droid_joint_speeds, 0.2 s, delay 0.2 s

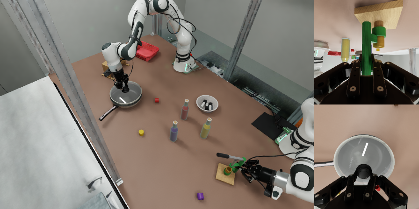R joints -46 36 48 -107 -15 125 74, 605 -503 114, -11 24 -97, -92 -40 0, 47. L joints -16 10 26 -150 -85 112 -26, 423 395 119, 22 -87 -45, 97 26 -3, 21. Camera 1019 443 1100, -39 -52 -76, -80 61 0

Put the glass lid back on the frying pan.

[0.04, 0.06, -0.06, -0.01, -0.04, 0.07, 0.01, 0.93, 0.01, 0.02, 0.00, 0.01, 0.01, -0.04, 0.01, 0.43]
